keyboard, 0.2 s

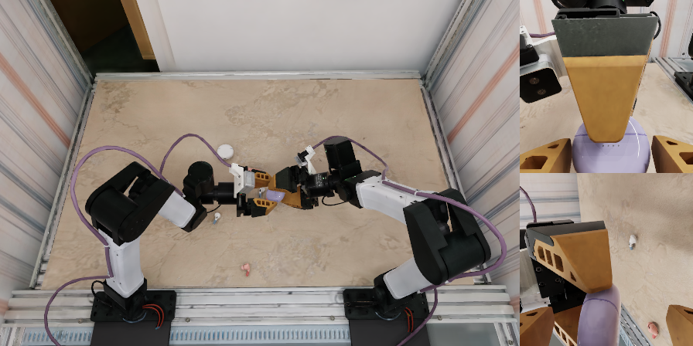R 39 835 416, -92 40 1, 40 92 -1, 71. L 24 832 413, 100 6 3, 3 -1 -100, 49. Camera 962, -1 87 49, 100 1 0

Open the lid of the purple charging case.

R> d6 f9 s1 e1 L> x43
